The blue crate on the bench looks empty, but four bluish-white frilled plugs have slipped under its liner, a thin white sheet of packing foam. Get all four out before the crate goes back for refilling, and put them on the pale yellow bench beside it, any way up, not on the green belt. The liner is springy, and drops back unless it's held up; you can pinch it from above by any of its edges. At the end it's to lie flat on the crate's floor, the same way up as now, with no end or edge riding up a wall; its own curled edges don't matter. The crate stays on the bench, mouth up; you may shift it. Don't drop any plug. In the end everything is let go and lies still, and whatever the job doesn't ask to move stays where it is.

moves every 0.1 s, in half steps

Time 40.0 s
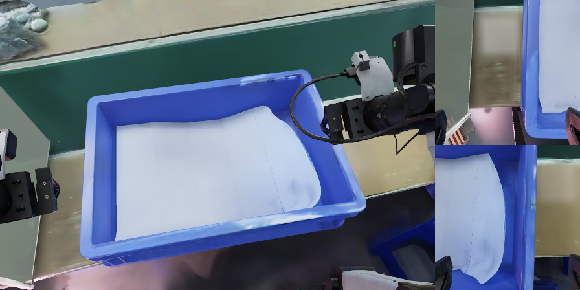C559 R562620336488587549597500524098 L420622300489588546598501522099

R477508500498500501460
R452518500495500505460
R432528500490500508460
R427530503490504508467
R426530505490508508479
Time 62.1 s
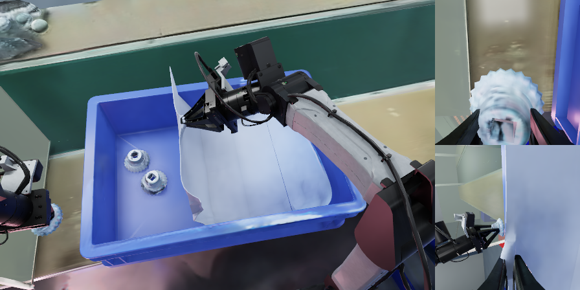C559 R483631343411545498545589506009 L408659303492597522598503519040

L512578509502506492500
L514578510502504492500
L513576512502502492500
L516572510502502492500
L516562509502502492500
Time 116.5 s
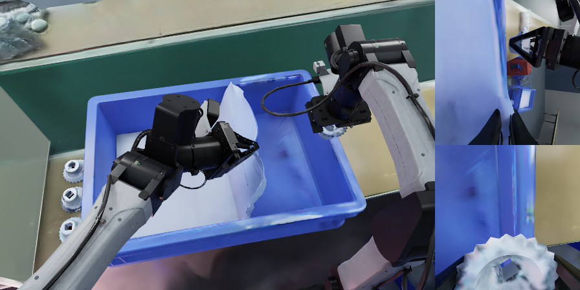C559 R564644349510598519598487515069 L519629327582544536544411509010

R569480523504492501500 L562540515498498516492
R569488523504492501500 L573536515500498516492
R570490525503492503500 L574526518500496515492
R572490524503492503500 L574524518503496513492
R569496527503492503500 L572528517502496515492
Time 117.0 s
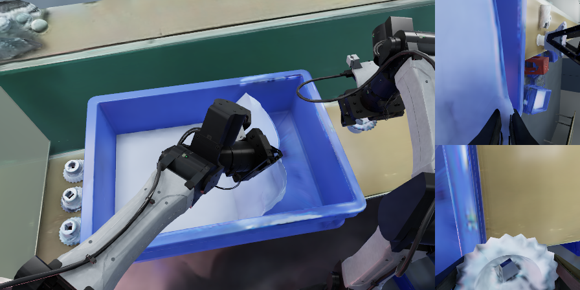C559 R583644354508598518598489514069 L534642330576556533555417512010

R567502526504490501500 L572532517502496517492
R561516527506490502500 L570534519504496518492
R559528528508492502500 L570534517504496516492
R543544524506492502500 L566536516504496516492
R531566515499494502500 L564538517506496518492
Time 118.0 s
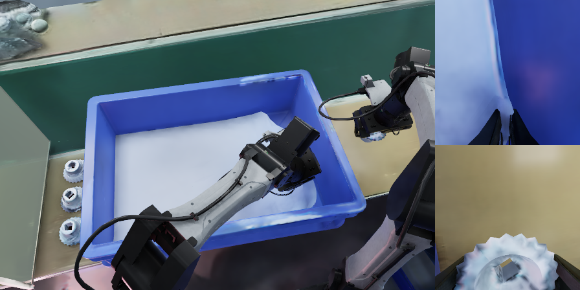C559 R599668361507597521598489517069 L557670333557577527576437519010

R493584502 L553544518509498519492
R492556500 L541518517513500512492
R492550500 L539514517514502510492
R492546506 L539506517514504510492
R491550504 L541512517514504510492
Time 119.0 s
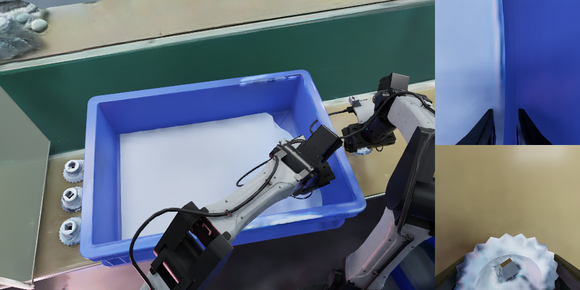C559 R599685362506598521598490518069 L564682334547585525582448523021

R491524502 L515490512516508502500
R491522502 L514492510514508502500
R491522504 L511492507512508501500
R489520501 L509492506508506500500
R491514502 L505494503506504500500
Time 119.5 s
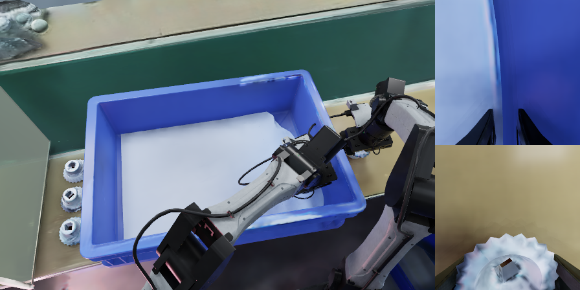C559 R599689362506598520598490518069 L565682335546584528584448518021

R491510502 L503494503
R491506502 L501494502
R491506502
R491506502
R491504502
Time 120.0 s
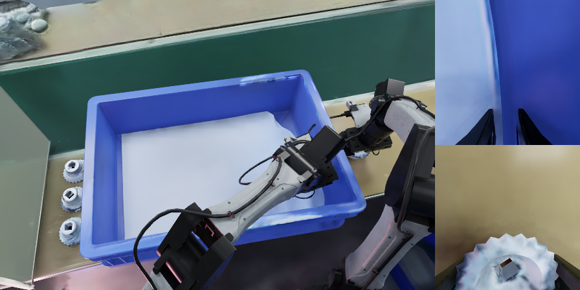C559 R599690362506598520598490518069 L566682335546584529584448516021

R491504502
R493502502
R493502502
R493502502
R493502502
R494502500
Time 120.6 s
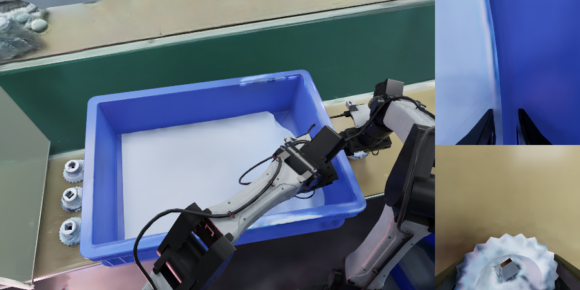C559 R599690362507598520598490517069 L566682335546584529584448516021

R494502500
R496502501
R496502499
R496502499
R496502499
R496500499
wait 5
R498500499500498500521
R498500499500498500521
R504498501501500498511
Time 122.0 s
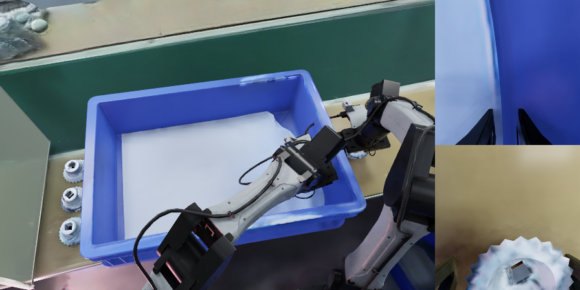C559 R596691362504598520598492519089 L566682335546584529584448516021

R514494502
R516494500500504494500
R516494500500502494500
R516486500500502494500 L486474490
R512476501 L470450482
R509472505 L468438479
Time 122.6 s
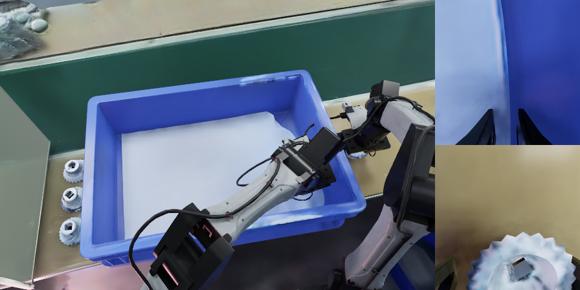C559 R596691361504598518598493519089 L564680334546585528584449517021

R512460509505502495500 L464414480
R511452511507502496500 L454414477
R511444511507502496500 L445418475
R511446513507502496500 L452438485
R513428514510502494500 L437434489503498511500
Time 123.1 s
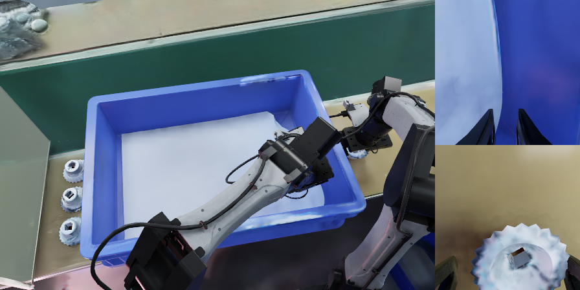C559 R596688360503599516598494519089 L557665329546584529584448517021

R511410511512502495500 L419428486504496522500
R513388512512500495500 L411418493509496527500
R515372512514500493500 L414398512520496524500
R515368512516502494500 L417396523525496523500
R517370507516502494500 L415404525524494525500
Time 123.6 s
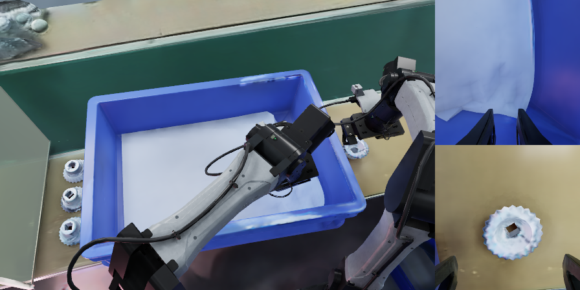C559 R596672360503599515598494519089 L540654325530591529591464520021

R516372502514500493500 L417414523524494527500
R515374500514500493500 L416420521522496527500
R512376495516500494500 L414420520522496527500
R509376488516500496500 L412416520522496527500
R507386481522498502500 L412414520522496527500
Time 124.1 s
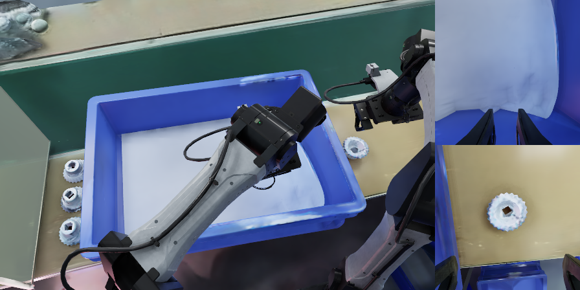C559 R597653358503599517598494519089 L526642326512593535596480520021

R505398481531494506500 L412418520522496527500
R499408473534492511500 L414428520529494522500
R490414468533488515500 L414438520535492518500
R485436469527488516500 L423448510526494517500
R482458474519490513500 L431454504518494519500
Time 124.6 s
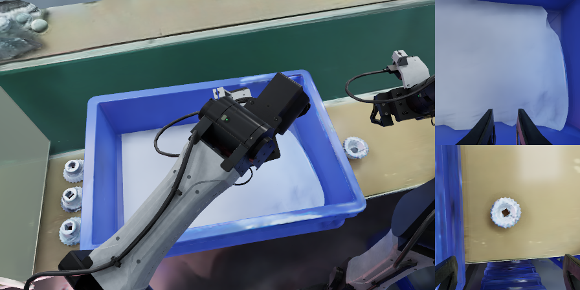C559 R598640354497594533598496520089 L513629328504587549596483521021

R483474479513492512500 L448470507509496519500
R486476484512492509500 L459484508506498518500
R490474485512494507500 L466480512507498514500
R490472485511494505500 L468484512507498514500
R490472483512496503500 L468480510507498514500
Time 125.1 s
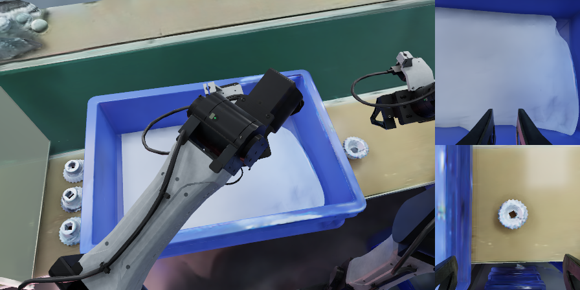C559 R597638352491593537597500523089 L508626327499586551597489522021

R492472483512496503500 L468484510505498514500
R494476484510498503500 L474486512505498512500
R495478488510498503500 L480494511503498511500
R494482490508498502500 L483500510503498511500
R494482490508498502500 L487502511502498509500
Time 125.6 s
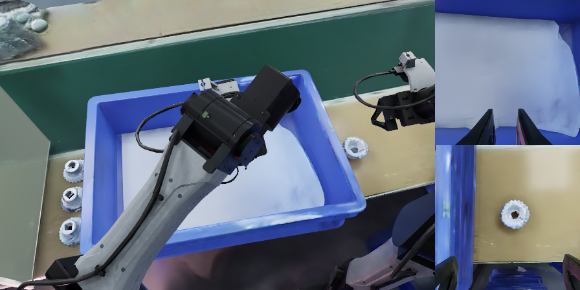C559 R596637351489592538597502523089 L506624327497585553597490522021

R494482490506498500500 L487504511502498509500
R496482491506498500500 L487506511502498509500
R496482493506498500500 L489506510500498508500
R497490495 L494506507500500506500
L498506506
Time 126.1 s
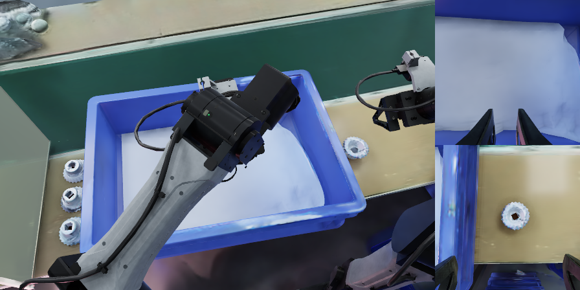C559 R596635350489590541597501524089 L504624328493584553597493523021

hold
hold
hold
hold
hold
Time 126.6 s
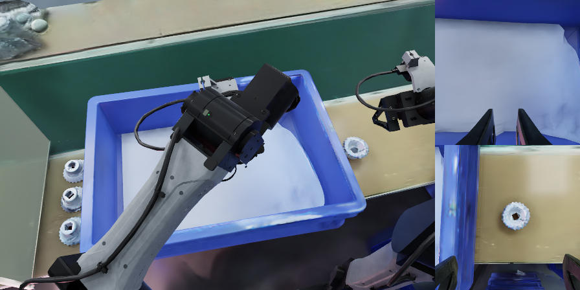C559 R596635350489590541597501524089 L504624329493584554597493522021

hold
hold
hold
hold
hold
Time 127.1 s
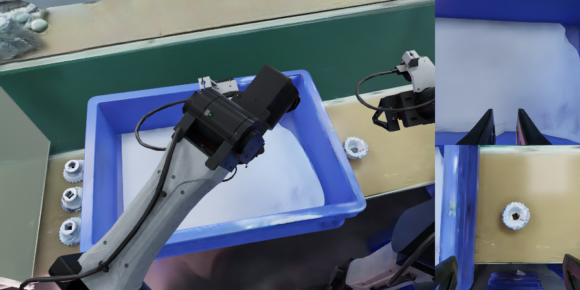C559 R596635350489590541597501524089 L504624329493584553597494522021

hold
hold
hold
hold
hold
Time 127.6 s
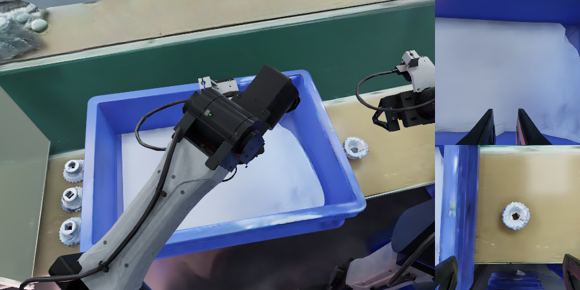C559 R596635350489590541597501524089 L504625329493584553597494522021

done
